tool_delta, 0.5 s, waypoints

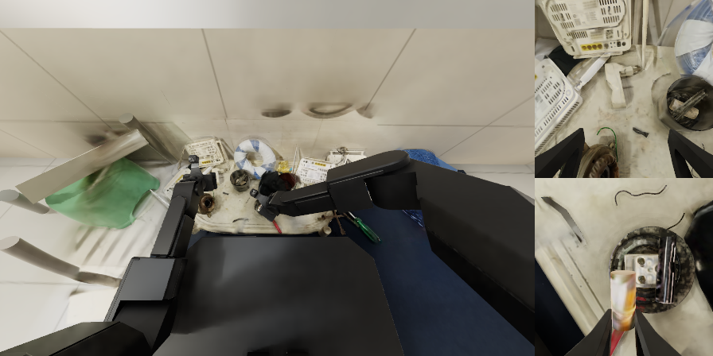R -9 656 217, -29 95 14, 52 4 85, 18. L -263 549 325, -6 71 70, 100 1 8, 69. Base. Camera 749, 0 86 51, 100 0 0

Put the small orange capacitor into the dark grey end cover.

R513507508497501496482 L500500500500500500501 B500500500
